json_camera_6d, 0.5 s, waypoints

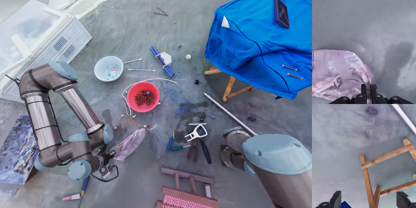R 788 -79 468, 5 -21 98, -100 -5 4, 88. L -306 361 719, 3 29 96, -77 62 -16, 9. Camera 870, -4 -29 -96
{"right": {"position": [0.788, -0.079, 0.468], "rotation": [-0.038, 0.976, 0.216, -0.998, -0.048, 0.042], "gripper": 0.088}, "left": {"position": [-0.306, 0.361, 0.719], "rotation": [0.639, 0.729, -0.244, -0.768, 0.619, -0.164], "gripper": 0.009}}

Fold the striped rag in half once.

{"right": {"position": [0.788, -0.079, 0.468], "rotation": [-0.038, 0.976, 0.216, -0.998, -0.048, 0.042], "gripper": 0.088}, "left": {"position": [-0.227, 0.282, 0.667], "rotation": [0.619, 0.746, -0.245, -0.778, 0.540, -0.322], "gripper": 0.000}}
